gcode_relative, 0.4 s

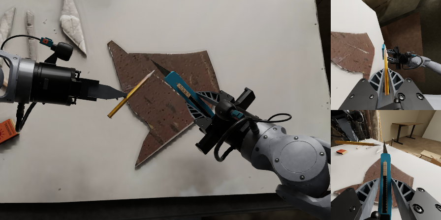R 312 -64 91, 57 62 -54, 74 -67 1, 25. L 307 73 135, -9 -94 -32, -25 -29 92, 7. Camera 152 -2 854, 18 -1 -98, 0 -100 1

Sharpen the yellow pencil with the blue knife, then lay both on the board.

T1 G91 G1 X2.7 Y-7.3 Z9.5 A0.0 B0.0 C0.0 S0.0
T2 G91 G1 X0.1 Y-0.1 Z0.2 A0.0 B0.0 C0.0 S0.0
